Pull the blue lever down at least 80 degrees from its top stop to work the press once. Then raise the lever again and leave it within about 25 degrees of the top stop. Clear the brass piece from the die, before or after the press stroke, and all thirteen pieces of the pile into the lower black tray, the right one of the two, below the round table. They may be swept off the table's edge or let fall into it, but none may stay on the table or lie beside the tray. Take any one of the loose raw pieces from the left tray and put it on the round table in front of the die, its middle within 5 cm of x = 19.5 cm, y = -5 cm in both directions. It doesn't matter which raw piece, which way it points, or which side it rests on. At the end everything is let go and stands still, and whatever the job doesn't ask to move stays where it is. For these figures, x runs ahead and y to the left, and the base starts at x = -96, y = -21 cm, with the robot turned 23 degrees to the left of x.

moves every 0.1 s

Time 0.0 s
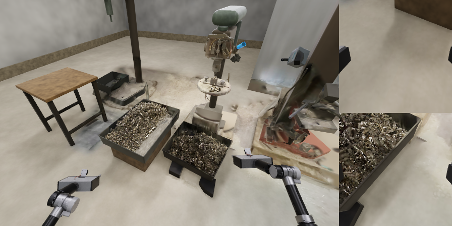C537 R603688401499565576600498503082e612654256 L395703377497568573600502502082e392656234 E500537

R490475498502499500475 L501490498498502500500
R475450495503498500474 L505482495496504500500
R471442495504498501492 L504478496496504500500
R471442495504497501500 L505478496496504500500
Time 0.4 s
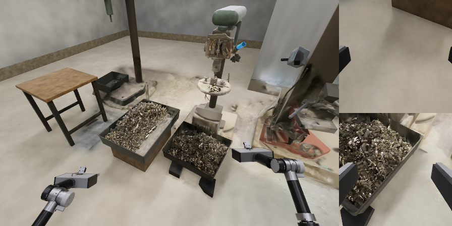C537 R597671399498563578600498504058e610654257 L395697376500572569600502498082e388656236 E500537

R472442495503497501500 L505477496496504500500
R472442495504497501500 L505478496496504500500
R472442495504497500500 L504478496496504500500
R471442495503498500500 L504478496496504499500
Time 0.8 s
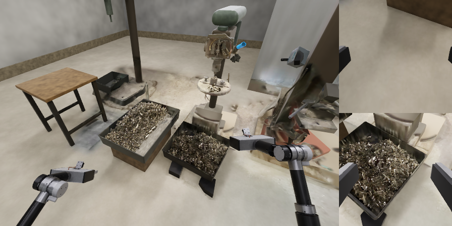C537 R587647397495559581600499507057e605653264 L396687374503577564600502493082e382654241 E500537

R471440496504498501500 L505478496496504499500
R471440495505497501500 L505478496496504500500
R472441495504497500500 L505478497496505500500
R471441495504497500500 L505478496496505500500
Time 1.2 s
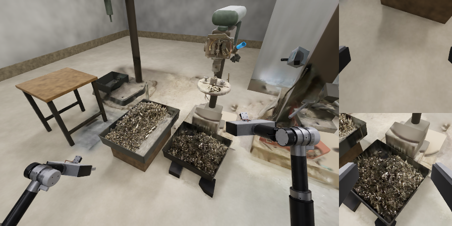C537 R575618396492554584600500509057e597647279 L398677372508581558599500486082e377652248 E500537

R471440495505497501500 L503487498498502500500
R472441494504497501500 L502497500
R472441495504497500500 L503501498
R471439495505497500500 L503502498
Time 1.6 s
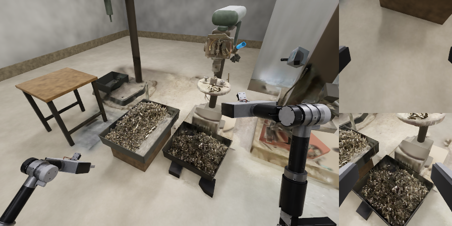C537 R565593394489549587599500512057e588636294 L398673373508581558599501485082e376651251 E500537

R471440494504497501500 L503502498
R471439494504497501500 L503501498e508503499
R472440494504498500500 L502501499e508502500
R472440494504498500500e484457533
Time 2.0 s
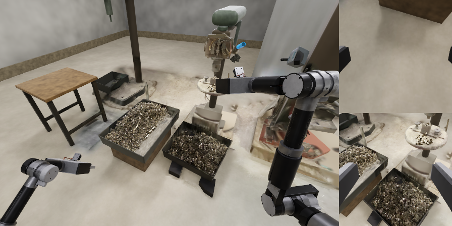C537 R554567392487544589599501514057e579621308 L398674373509582557599500484082e377651251 E500537

R472440494504497500500e486455530
R473441494504497500500
R483466495503498500500
R493492497
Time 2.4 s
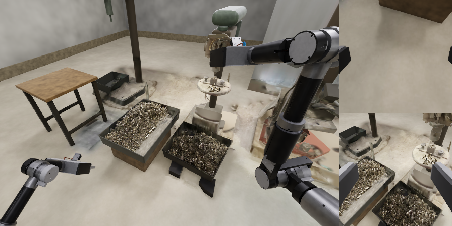C537 R546547390484538591599501517057e574605318 L398674372509582557599500484082e377651251 E500537

R497502498
R497502498
R497502498
R497502497
R498501498
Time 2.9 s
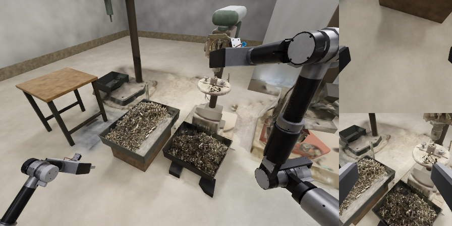C537 R546547390484539591599501517057e574606318 L398674373509582557599500484082e377652251 E500537

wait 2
B505501498
B510502496
B514502494
B518503492
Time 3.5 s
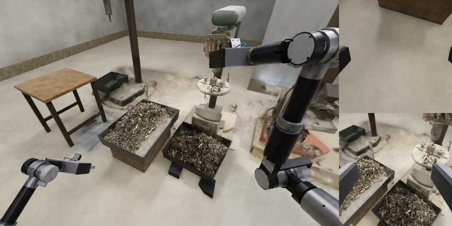C537 R546548391484539591599501517057e574606318 L398674373509582557599500484082e377652252 E500537

B519504491
B519504491
B519504491
B519504491
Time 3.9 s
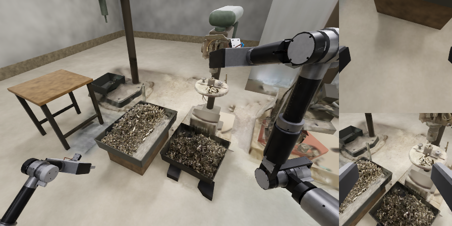C537 R546548387486539591599501515057e573606314 L398674372510582557599500483082e375652251 E500537

B519504491
B519504491
B519504491
B519504491
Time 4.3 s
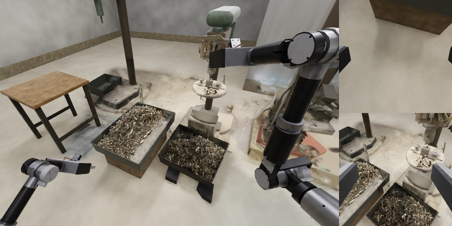C538 R543548386485539591599501516057e571606313 L395674370509582557599500484082e373652248 E500537

B519505491
B519505491
B520505491
B520504491
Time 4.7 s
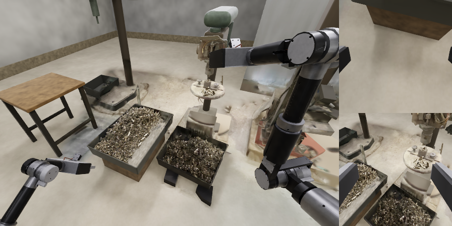C537 R544552388485539591599501516057e572611315 L397679371509582557599500484082e375656249 E500537

B520504491
B519504491
B519504491
B519504491
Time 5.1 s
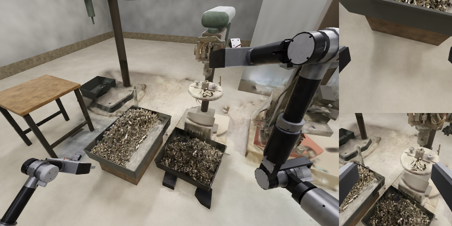C537 R547547390484539591598501517057e576605317 L399674371508582557599500485082e379651249 E500537

B519504491
B519504491
B519504491
B519504491
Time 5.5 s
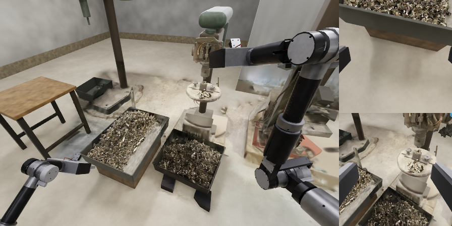C537 R544548383485539591599501516057e571606310 L396674367509582557599500484082e374652245 E500537

B519504491
B519505491
B519505491
B519505491
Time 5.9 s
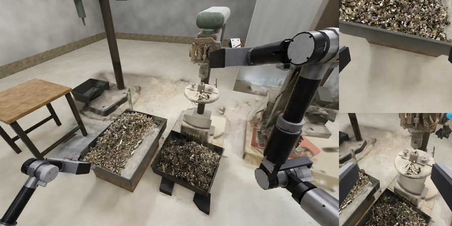C537 R542549389485539591599501516057e570607316 L394675372509582557599500484082e373653250 E500537

B519504491
B519504491
B519504491
B519504491
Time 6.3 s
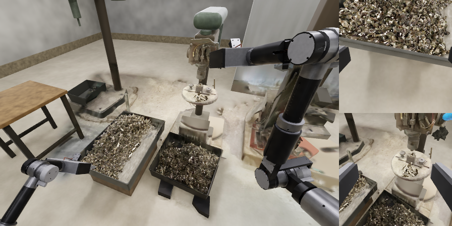C537 R544548389485539591599501516057e571606316 L396674373509582557599500483082e374652251 E500537

B519504491
B519504491
B519504491
B519505491
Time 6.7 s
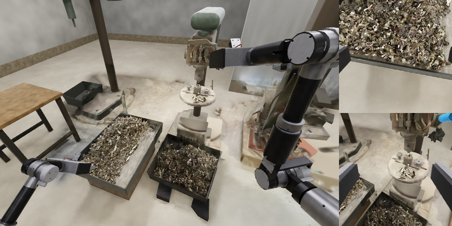C537 R541551388484539591599501517057e570609315 L394677370509582557599500485082e373655248 E500537

B519505491
B519505491
B519504491
B519504491
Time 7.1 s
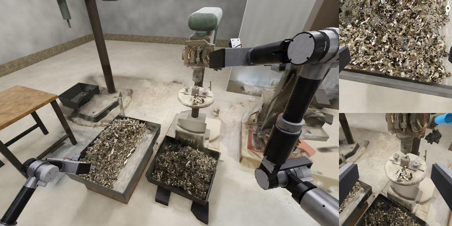C537 R543552383486539591599501515057e570610310 L395678368510582557599500483082e372656247 E500537

B519504491
B519504491
B519504491
B519504491
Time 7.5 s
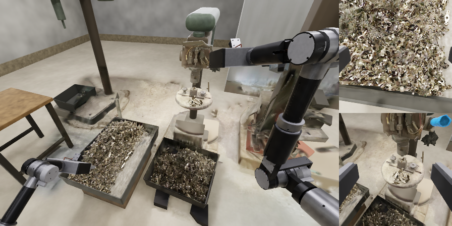C537 R545547387485539591599501516057e572605314 L397673371509582557599500483082e375651249 E500537

B519504491
B519504491
B520504491
B520504491
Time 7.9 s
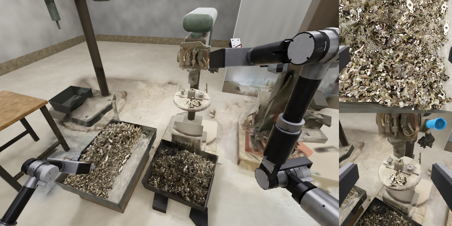C537 R544550387484539591599501517057e572608314 L396676369509582557599500485082e376654247 E500537

B520503491
B519503491
B519503491
B519503491
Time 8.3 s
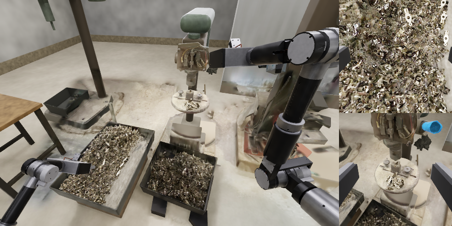C537 R543549388485539591599501516057e570607315 L395676372509582557599500483082e373653250 E500537

B519503491
B519502491
B519502491
B520502491
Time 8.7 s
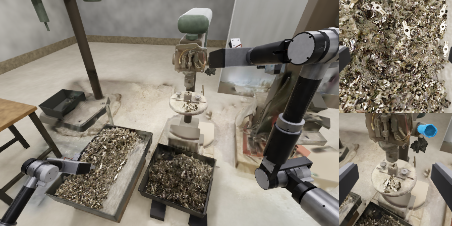C537 R545548387485539591599501516057e572606314 L397674371509582557599500483082e375652250 E500537

B520502491
B520502491
B520502491
B519502491
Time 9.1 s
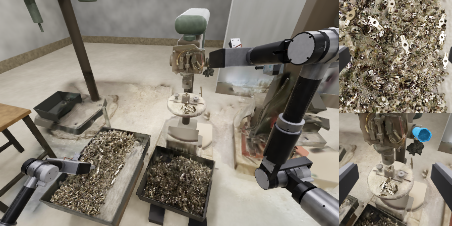C537 R543549387485539591599501516057e571607314 L395675371509582557599500484082e373652249 E500537

B519502491
B519502491
B520502491
B520502491
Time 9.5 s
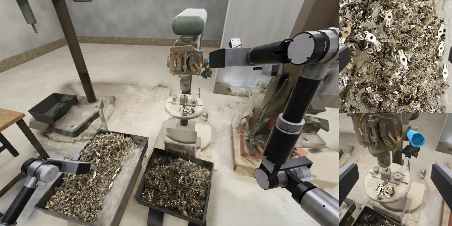C537 R544546390485539591599501516057e572605317 L396673374509582557599500483082e374650252 E500537

B520502491
B520502491
B519502491
B519502491
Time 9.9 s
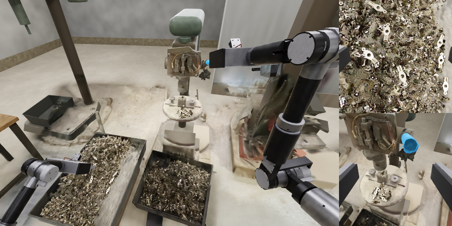C537 R544549389485539591599501516057e572607316 L397676372509582557599500484082e375653250 E500537

B519502491
B520502491
B520502491
B520502491
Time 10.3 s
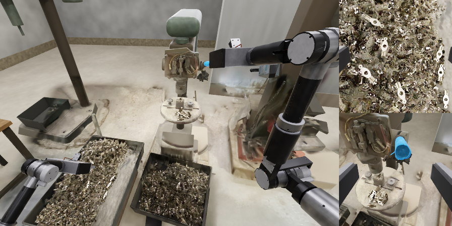C537 R546543385485539591599501516057e574602312 L399670369509582557599500484082e377647247 E500537

B515501494
B510500496
B505500498
hold
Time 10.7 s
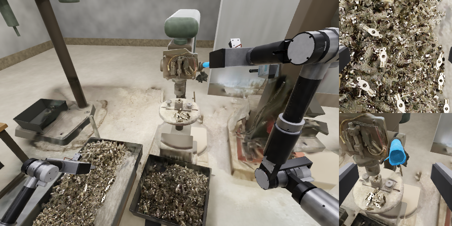C537 R546548388485539591599501516057e573606315 L398674372509582557599500483082e376652251 E500537

hold
hold
R498507514500500500479
R496514528500500500479
